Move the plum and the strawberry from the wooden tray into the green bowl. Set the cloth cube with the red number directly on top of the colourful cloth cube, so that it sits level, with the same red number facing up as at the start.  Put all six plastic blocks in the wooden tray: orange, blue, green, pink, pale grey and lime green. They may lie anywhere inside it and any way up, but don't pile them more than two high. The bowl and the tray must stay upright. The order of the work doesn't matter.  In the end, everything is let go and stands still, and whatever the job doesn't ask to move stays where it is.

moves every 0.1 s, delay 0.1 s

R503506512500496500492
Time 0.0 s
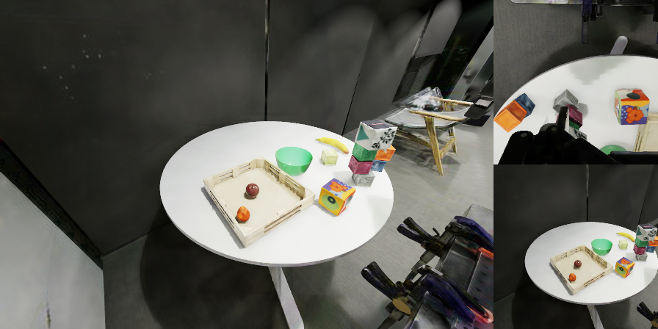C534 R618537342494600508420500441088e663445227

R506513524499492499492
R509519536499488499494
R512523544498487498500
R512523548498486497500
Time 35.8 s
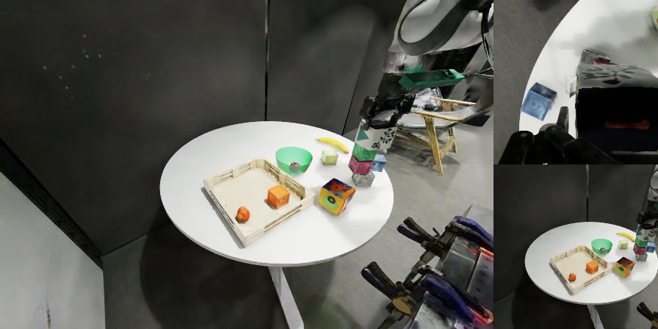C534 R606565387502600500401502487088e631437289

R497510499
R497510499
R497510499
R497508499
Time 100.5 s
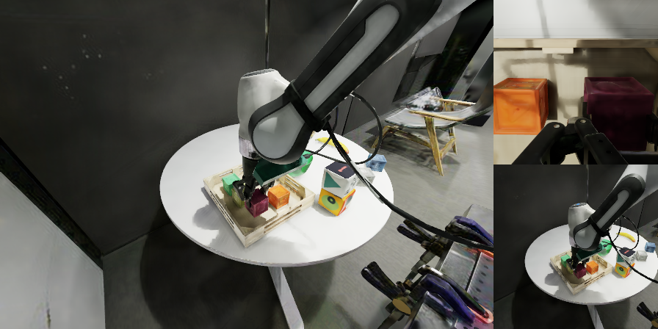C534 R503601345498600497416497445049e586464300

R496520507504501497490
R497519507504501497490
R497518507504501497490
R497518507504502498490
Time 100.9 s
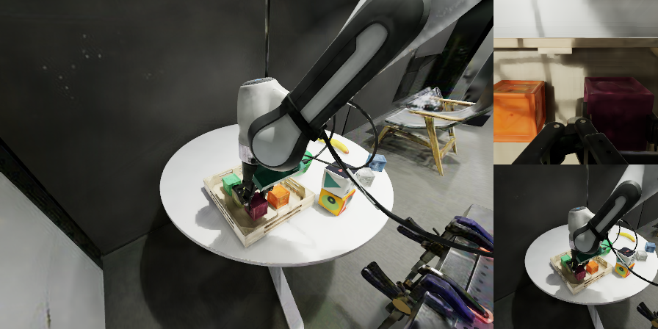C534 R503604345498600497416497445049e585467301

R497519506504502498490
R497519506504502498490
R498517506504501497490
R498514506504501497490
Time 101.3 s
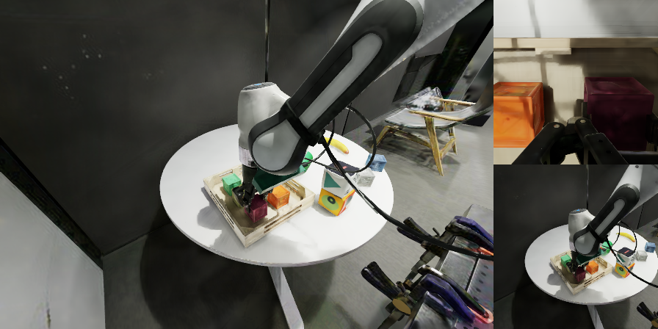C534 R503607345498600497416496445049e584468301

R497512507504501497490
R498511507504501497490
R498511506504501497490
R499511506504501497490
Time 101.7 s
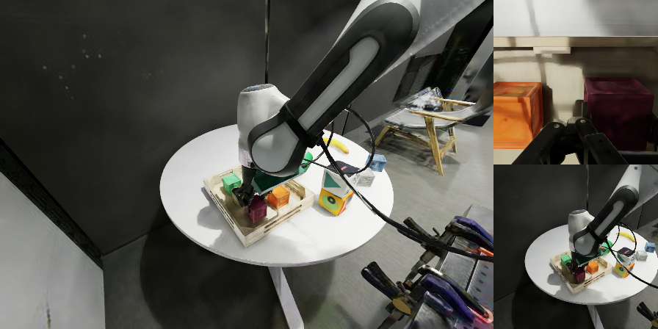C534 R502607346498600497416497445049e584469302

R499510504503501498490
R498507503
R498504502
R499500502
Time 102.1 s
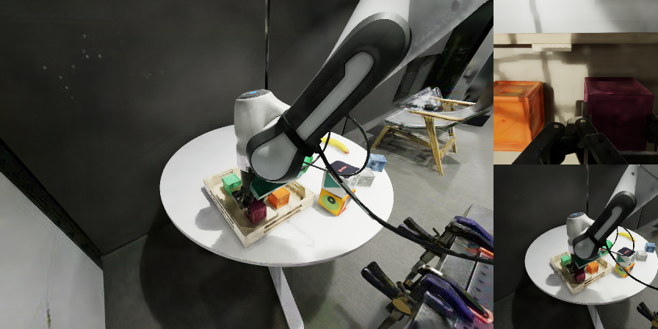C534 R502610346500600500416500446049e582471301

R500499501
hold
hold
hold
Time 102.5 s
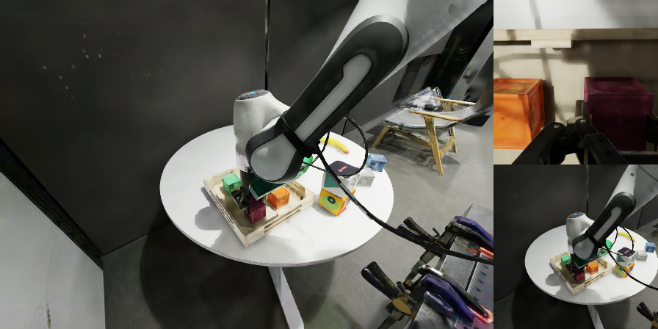C534 R502610347500600500416500446049e581471301

hold
R501498499499500500531
R501498499499500500531
R501497499499500500531
R501497499499500500523
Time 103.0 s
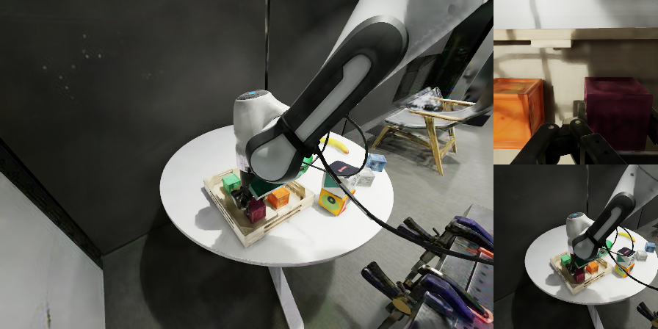C534 R502610347500600500416500446061e581471301

R501483499499500500514
R501469499
R508450501499501500500
R516434501499503499500
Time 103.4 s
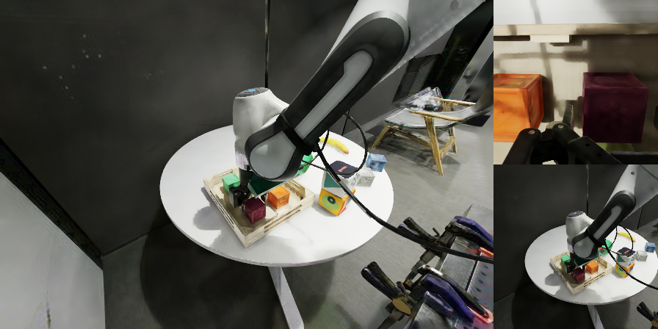C534 R501607348499600501416500446080e582469301

R532429503498506498500
R547429504497508498500
R561438505497510498500
R569447505496512499500
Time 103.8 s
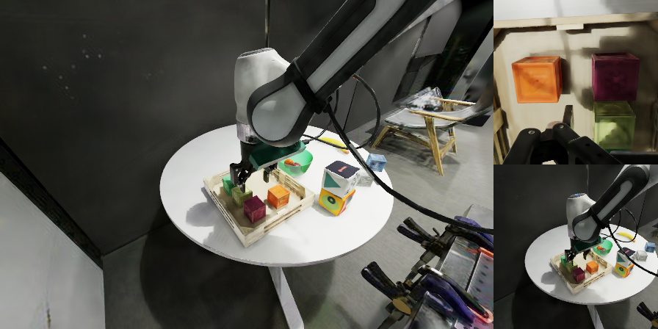C534 R505590353499600503413501450080e589460298

R568459502496512499500
R564468499496511500500
R557475496496510500500
R554479496495510500500
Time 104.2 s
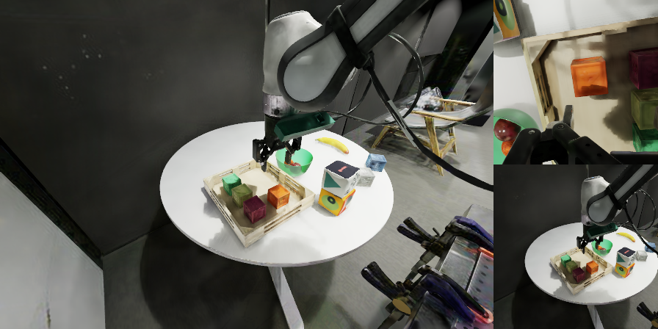C534 R521578359500600504408502460080e600450295

R553482497496510500500
R552483498496510501500
R553484499496510501500
R553485500496510501500
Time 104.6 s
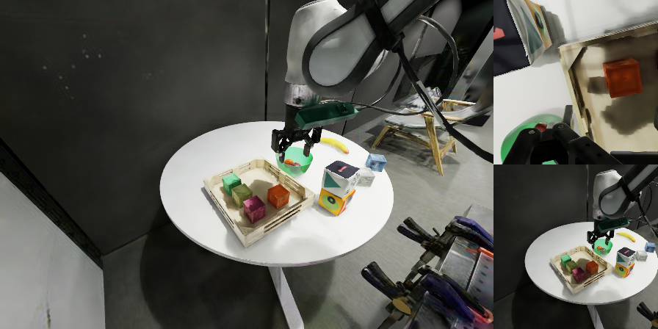C534 R535574363501600503405502468080e607446293

R550486500496509501500
R550489500496509502500
R550491499497509502500
R548492499497509502500
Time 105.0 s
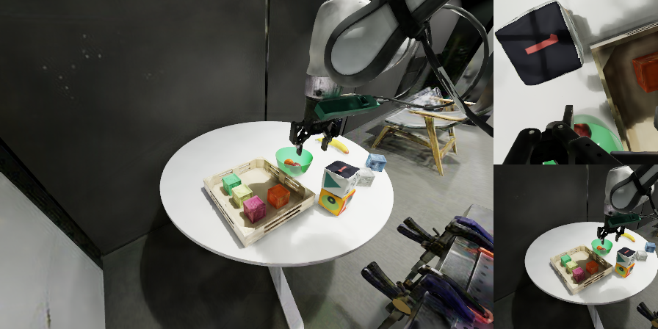C534 R549572368502600502402503478080e613443291

R548494500497508503500
R547495502498508503500
R546497502498508503500
R546499503498508503500
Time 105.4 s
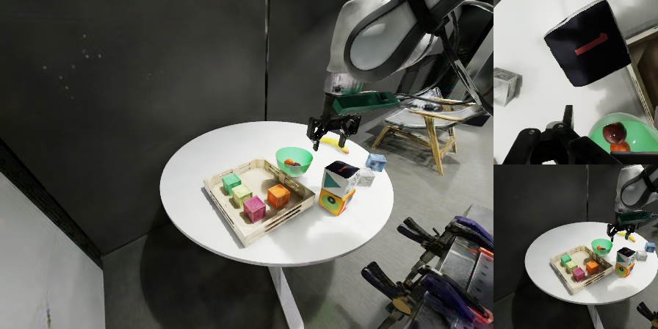C534 R563572372503600502401503488080e618441291

R546501503498507504500
R544502503498507504500
R543504504498507504500
R543506504499507504500
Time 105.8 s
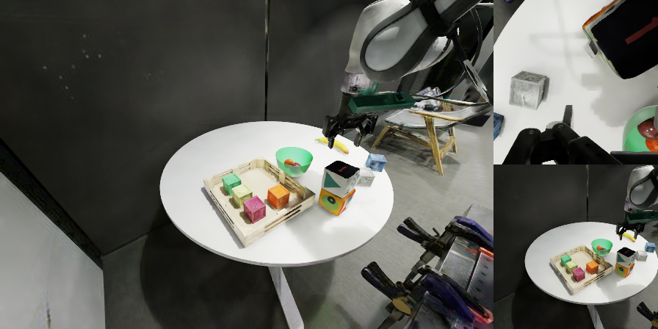C534 R577574376503600501400503498080e621440291

R541507504499506504500
R540511504499506504500
R540514504499506504500
R538517505498506503500
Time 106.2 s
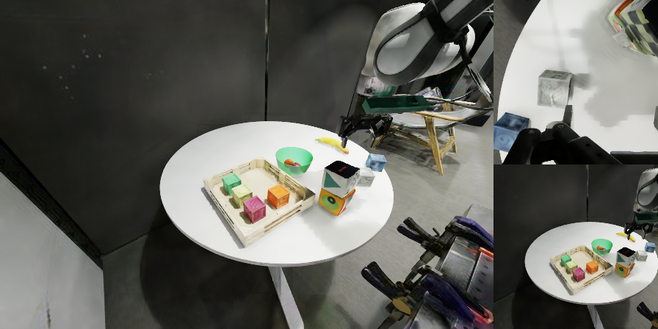C534 R590576380503600501400503507080e624440293

R536524506498506503500
R534529507499506503500
R528529506499505503500
R523530504499503503500
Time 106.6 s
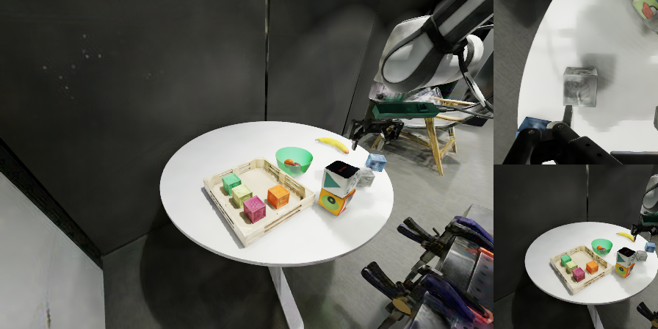C534 R601582384502600501401502515080e624442297

R517528502499502503500
R513525501499501503500
R509522500
R505519500
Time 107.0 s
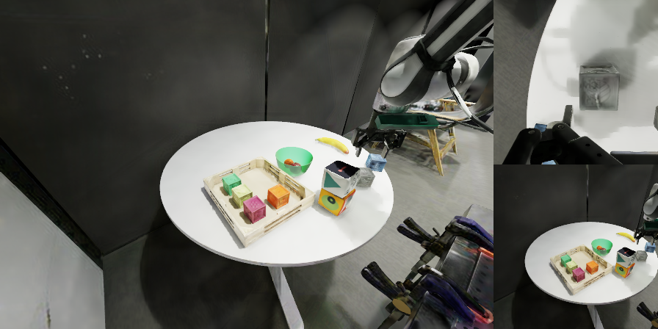C534 R607590385502600501402502519080e623445302

R502515500499499503500
R500511500499498503500
R499509500499498503500
R498509501499498503500
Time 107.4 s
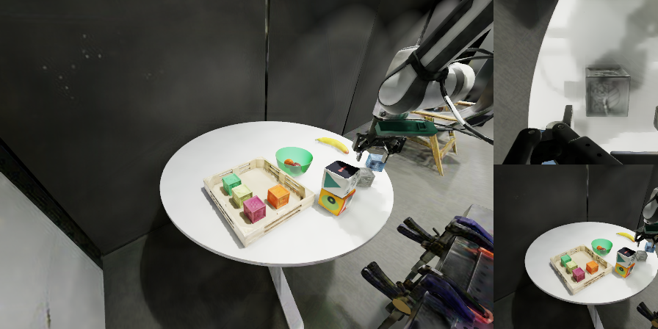C534 R609595385503600500402502519080e622447305

R498509501499499503500
R498509501499499503500
R498510501499499503500
R498507500499498503500
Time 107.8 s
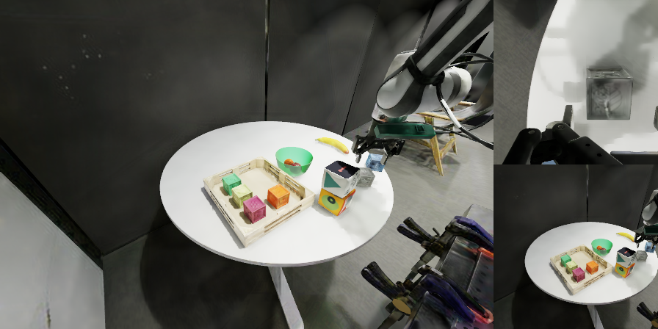C534 R609597385503600500402503519080e621448306

R498505500499498503500
R498503500499498503500
R498501500500499503500
R498501500500499503500
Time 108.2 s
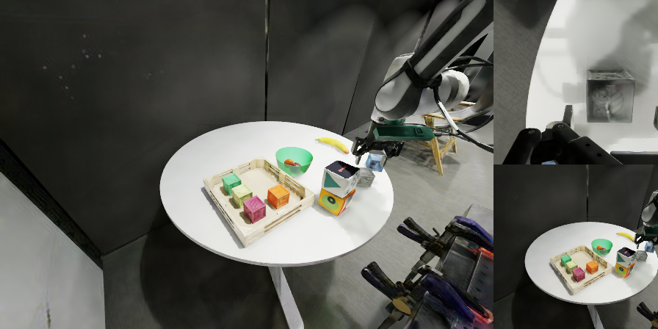C534 R609598385503600500402503519080e621448307

R498501500499499503500
hold
hold
hold
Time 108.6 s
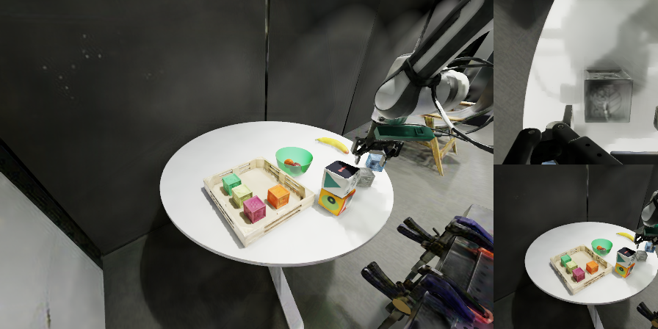C534 R609598385501600500402501519080e621448308

hold
hold
hold
hold
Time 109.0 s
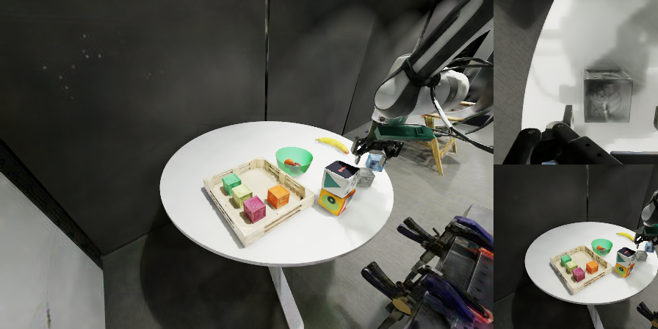C534 R609599385500600500402500518080e621449308

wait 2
R500510500
R499519501
R499523502
R500525503
R500523505
R501519505
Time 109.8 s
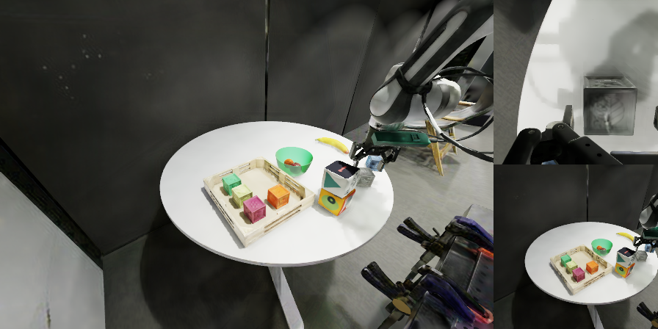C534 R608604385500600498402501518080e620452311

R500513505
R500510505
R500509505
R500509504
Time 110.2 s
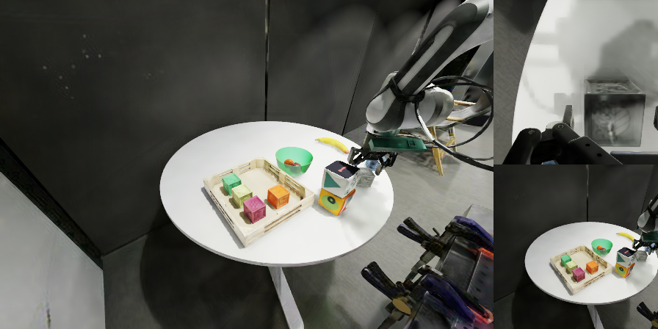C534 R608609385500600498402501518080e619454315

R500509504
R501510503
R500507504
R501504504
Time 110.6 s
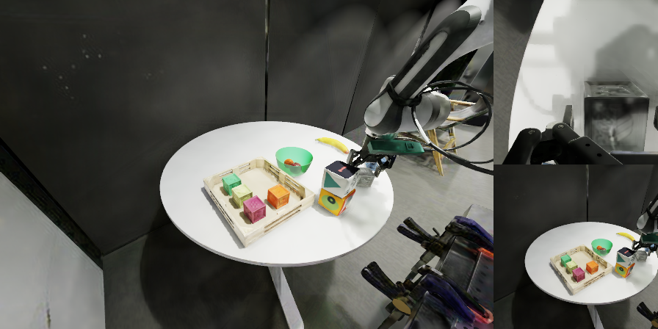C534 R608611385500600498402501518080e618456316

R500502504
R500500504
R500500503
R500500503
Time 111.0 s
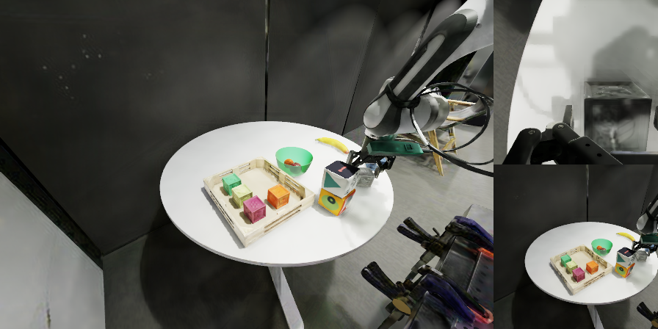C534 R608612385500600498402501518080e618457317

hold
hold
hold
hold
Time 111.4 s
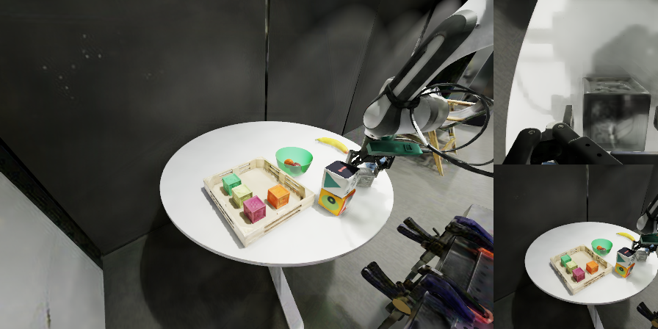C534 R608612386500600499402500518080e618457317

R501500498
R501499498
R501499498
R500499498
R500499498
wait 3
R500498500500499500460
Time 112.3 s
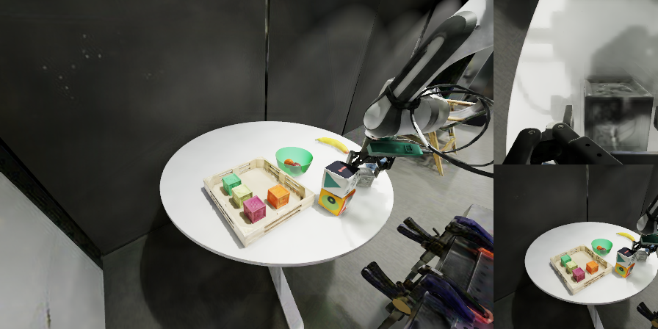C534 R608612386500600499402500518080e618457317

R500497500500499500460
R500497500500500500460
R500496500500500500460
R500495500500500500460
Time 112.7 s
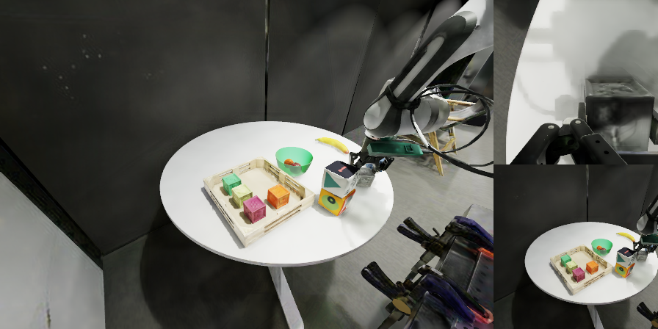C534 R608612386500600499402500518053e618457317

R500496499500500500460
R499484499500500500460
R497471499500500500460
R483456499500496500490
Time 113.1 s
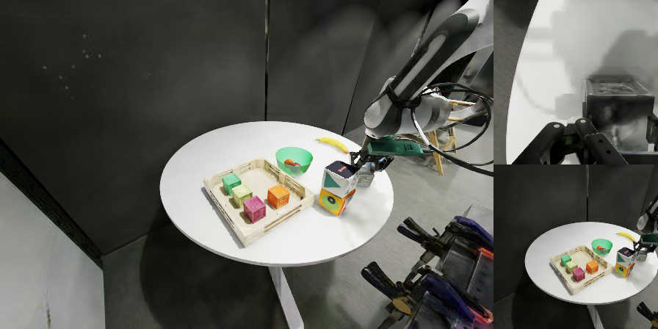C534 R608611387500600500402500518049e618456316

R470446498499493499490
R456445496498489499490
R448449496498488498490
R449460498498489497490
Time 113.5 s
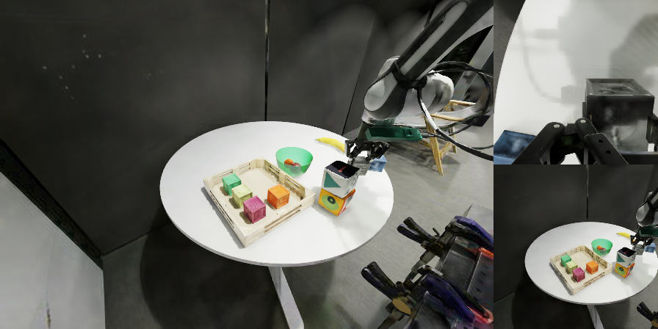C534 R598598387497600501400497509049e619450309

R454470501499491496490
R460478503499492496490
R462483504499493496490
R461484505498493496490
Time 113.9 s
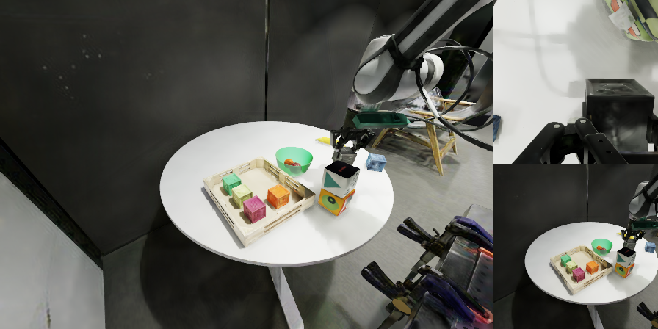C534 R583588387497600501400497497049e617447303

R461484506498493496490
R458485507499493496490
R457488508499493495490
R458491508499493495490
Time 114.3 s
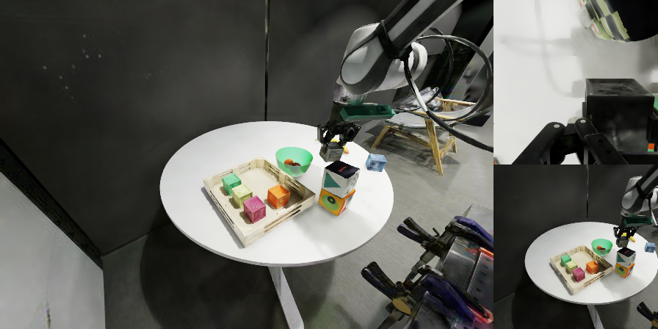C534 R570582387496600500401496488049e615447302

R457495509499493495490
R456498510500493495490
R457500511500493495490
R455502511500492494490
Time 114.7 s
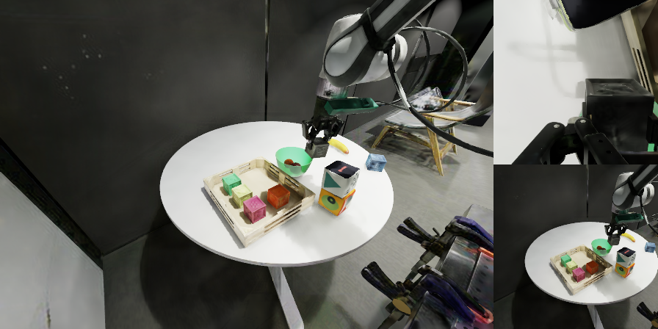C534 R556578387495600500402495479049e611448302

R454503511500492494490
R455504512500492494490
R454507513500492495490
R454510513500492495490
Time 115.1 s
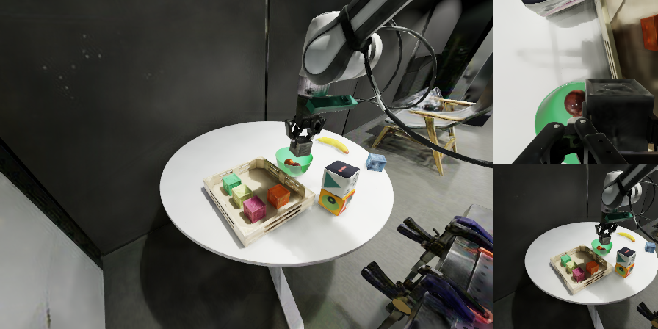C534 R542577387496600500405496469049e606452304

R456511513500492495490
R455516513500491495490
R455519513500490495490
R456521513500490494490
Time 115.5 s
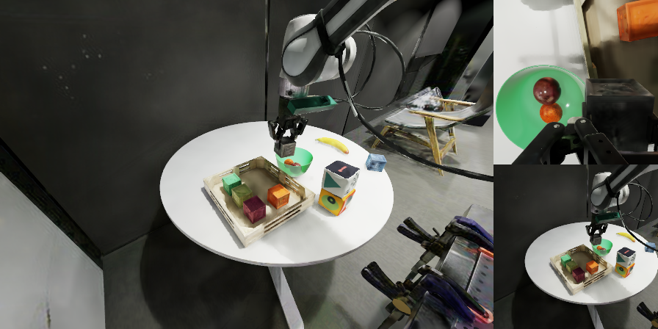C534 R529578388495600499408495462049e600458307

R457527514501490494490
R458532514501490495490
R461534513501491495490
R466541513501492495490
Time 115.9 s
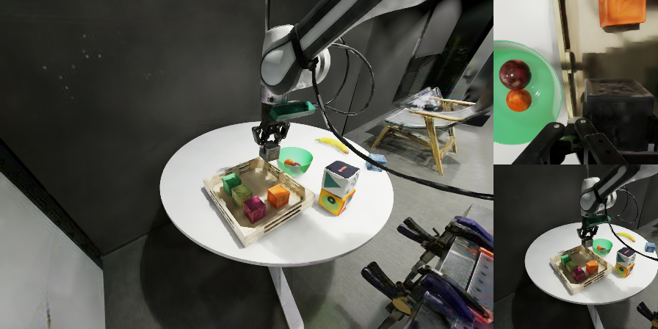C534 R516583389496600499412496453049e594467311

R471546513501493495490
R477544512502494495490
R483544511502496495490
R488540510502497495490
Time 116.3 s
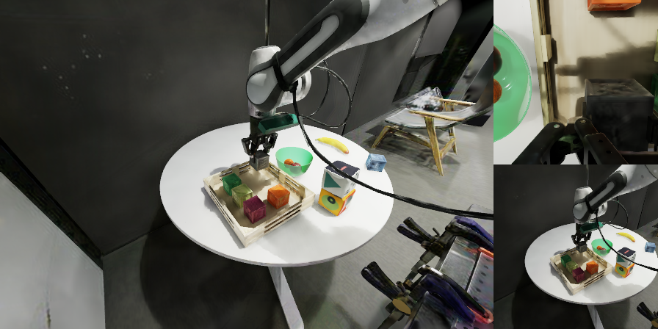C534 R508593390496600498415496448049e588477315

R491535509502498495490
R494530509502499496490
R496526508502499496490
R497522508502499496490
